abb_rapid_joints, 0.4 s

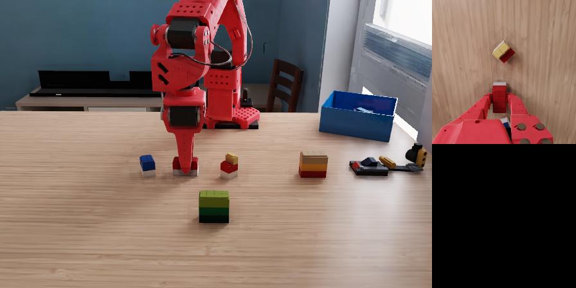R joints 17 4 23 63 18, 187 -55 19, 0 0 -100, 100 -3 0, 16. Camera 652 -14 245, -92 -1 -40, -1 100 0
MoveAbsJ [16.7,3.7,23.3,62.7,17.6], vmax, fine, tool0;
g_MoveTo 16.0;

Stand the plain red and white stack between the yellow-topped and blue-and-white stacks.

MoveAbsJ [16.2,3.2,24.3,61.8,17.7], vmax, fine, tool0;
g_MoveTo 44.6;
